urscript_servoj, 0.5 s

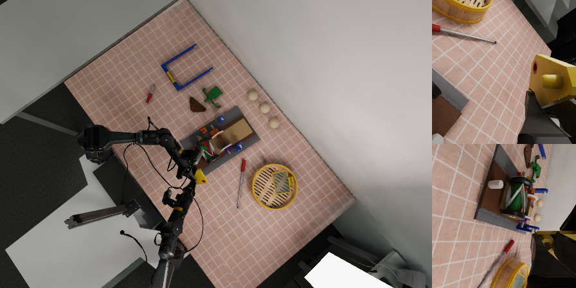R joints 42 62 -33 -43 15 -36, 261 -115 188, 71 40 -58, 54 22 82, 20. L joints -35 107 -87 -59 55 39, 293 -96 215, -4 -82 -57, -71 -38 59, 23. Camera 341 -178 1400, 9 11 -99, 78 -63 0
servoj([0.7387, 1.0809, -0.5724, -0.7584, 0.2603, -0.6267]) # right
rq_move(205) # right
servoj([-0.6080, 1.8649, -1.5167, -1.0227, 0.9521, 0.6762]) # left
rq_move(196) # left

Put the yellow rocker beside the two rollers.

rq_move(255) # right
servoj([-0.6072, 1.8629, -1.5223, -1.0265, 0.9305, 0.6796]) # left
rq_move(195) # left
